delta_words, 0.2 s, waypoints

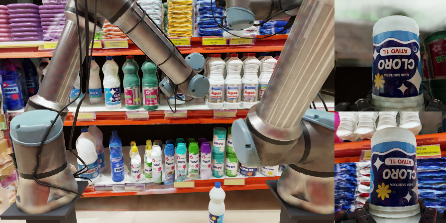R 265 -167 986, 23 19 96, -97 0 23, 72. L 43 135 1187, -21 31 93, -98 -3 -21, 72. Camera 861, -1 24 97, 100 3 0

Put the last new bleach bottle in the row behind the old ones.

R right 0 tipaway 0 close 39 L left 21 down 4 away 62 tipaway 6 ccw 2 close 39
